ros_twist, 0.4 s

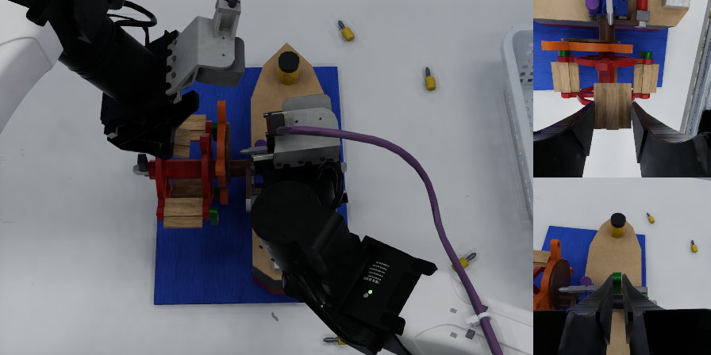R 319 -30 189, 97 9 -21, 11 -99 10, 9. L 315 108 198, -11 -56 -82, -98 -6 17, 35. Camera 4 4 860, 37 0 -93, 2 -100 1

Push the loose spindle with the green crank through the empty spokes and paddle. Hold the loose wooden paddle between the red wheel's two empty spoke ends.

right_twist: {linear: {x: -0.006, y: 0.027, z: 0.000}, angular: {x: 0.02, y: -0.03, z: -0.01}}
right_gripper: {position: 0.000}
left_twist: {linear: {x: 0.000, y: 0.000, z: -0.002}, angular: {x: 0.00, y: 0.00, z: 0.00}}
left_gripper: {position: 0.000}
